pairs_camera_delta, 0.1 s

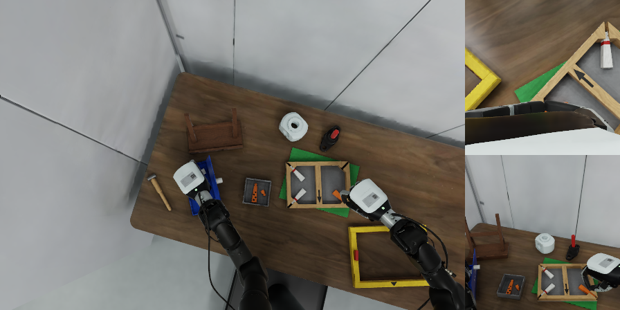R 378 159 1138, -31 38 87, -69 -72 8, 0, tips -50 146 164, -48 162 163, -38 120 98, -57 127 97, -78 130 93. L -116 64 1207, 28 -8 96, -42 -91 5, 14, tips 59 135 170, 56 170 162, 42 123 105, 60 125 99, 80 126 100. Camera 1218, 0 -15 -99

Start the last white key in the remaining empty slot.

R: position x=+0 y=+0 z=+0 rotation rx=+0.0 ry=+0.0 rz=-0.1 thumb thumb_x=+0 thumb_y=+0 thumb_z=+0 index index_x=+0 index_y=-1 index_z=+0 | L: position x=+0 y=+0 z=+0 rotation rx=+0.0 ry=+0.1 rz=+0.0 grip=-14 index index_x=+0 index_y=+0 index_z=+0 middle middle_x=+0 middle_y=+0 middle_z=+0
